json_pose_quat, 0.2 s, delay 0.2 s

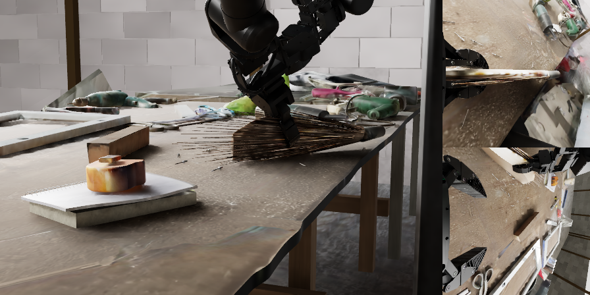R 225 -377 175, 55 61 -57, 81 -57 17, 101. L 138 -74 45, -19 -64 -74, -69 63 -37, 19. Camera -23 1308 243, 21 -96 -16, -98 -21 0
{"right": {"position": [0.225, -0.377, 0.175], "rotation": [0.142, -0.768, -0.444, -0.439], "gripper": 0.101}, "left": {"position": [0.138, -0.074, 0.045], "rotation": [0.214, 0.320, -0.876, 0.290], "gripper": 0.019}}

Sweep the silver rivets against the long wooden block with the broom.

{"right": {"position": [0.225, -0.377, 0.174], "rotation": [0.141, -0.768, -0.445, -0.439], "gripper": 0.100}, "left": {"position": [0.165, -0.095, 0.045], "rotation": [0.212, 0.322, -0.876, 0.291], "gripper": 0.000}}
